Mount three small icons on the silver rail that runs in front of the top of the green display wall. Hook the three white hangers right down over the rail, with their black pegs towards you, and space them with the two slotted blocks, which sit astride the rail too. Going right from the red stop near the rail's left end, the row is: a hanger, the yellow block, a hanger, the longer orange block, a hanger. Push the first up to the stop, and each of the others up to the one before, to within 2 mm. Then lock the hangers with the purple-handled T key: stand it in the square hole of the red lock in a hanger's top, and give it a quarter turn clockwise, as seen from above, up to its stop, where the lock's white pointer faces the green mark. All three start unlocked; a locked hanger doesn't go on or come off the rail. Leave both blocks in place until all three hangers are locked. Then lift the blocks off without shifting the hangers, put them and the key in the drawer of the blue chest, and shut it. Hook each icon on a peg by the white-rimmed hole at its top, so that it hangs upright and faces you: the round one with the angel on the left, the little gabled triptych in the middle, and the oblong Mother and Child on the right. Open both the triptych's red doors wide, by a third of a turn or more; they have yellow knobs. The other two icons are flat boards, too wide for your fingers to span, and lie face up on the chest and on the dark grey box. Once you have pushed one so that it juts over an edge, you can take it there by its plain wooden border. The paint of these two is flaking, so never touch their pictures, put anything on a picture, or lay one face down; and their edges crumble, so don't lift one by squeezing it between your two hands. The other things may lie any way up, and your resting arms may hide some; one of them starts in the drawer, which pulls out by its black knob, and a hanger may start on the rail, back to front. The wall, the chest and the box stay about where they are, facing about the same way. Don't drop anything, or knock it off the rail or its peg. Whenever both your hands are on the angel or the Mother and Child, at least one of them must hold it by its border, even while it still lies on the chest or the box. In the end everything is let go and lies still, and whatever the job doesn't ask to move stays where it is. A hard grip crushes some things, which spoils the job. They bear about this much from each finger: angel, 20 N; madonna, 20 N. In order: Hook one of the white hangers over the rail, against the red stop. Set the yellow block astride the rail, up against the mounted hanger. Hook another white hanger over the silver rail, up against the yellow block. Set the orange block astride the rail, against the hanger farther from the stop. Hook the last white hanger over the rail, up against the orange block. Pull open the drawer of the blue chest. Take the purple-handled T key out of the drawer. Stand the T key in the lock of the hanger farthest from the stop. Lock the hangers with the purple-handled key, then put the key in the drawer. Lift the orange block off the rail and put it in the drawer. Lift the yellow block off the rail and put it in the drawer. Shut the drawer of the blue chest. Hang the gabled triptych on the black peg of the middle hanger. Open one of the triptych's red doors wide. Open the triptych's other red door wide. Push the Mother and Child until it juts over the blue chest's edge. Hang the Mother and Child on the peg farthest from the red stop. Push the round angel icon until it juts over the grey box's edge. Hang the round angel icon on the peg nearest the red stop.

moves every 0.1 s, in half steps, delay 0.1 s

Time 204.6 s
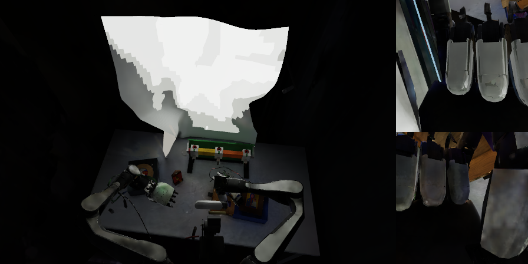C556 R530801348472579445484440422015 L450797348482586452596504471032

R501512499
R503522500
R503528500
R503528500497502500490
R500518500
